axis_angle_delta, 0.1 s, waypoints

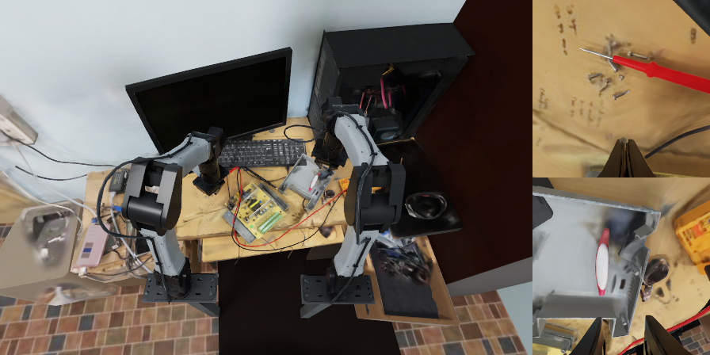R 353 -207 131, 4 -1 -100, -37 -93 0, 26. L 300 156 48, -5 1 -100, 79 -62 -5, 3. Camera -145 -8 893, 51 -1 -86, 1 -100 2

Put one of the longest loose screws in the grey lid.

right position: 0.3 0.2 -0.3; rotation: -0.34 -0.24 0.91 0.6; gripper: 2.6
left position: 0.4 -0.4 1.4; rotation: 0.16 -0.99 0.03 1.9; gripper: 0.0
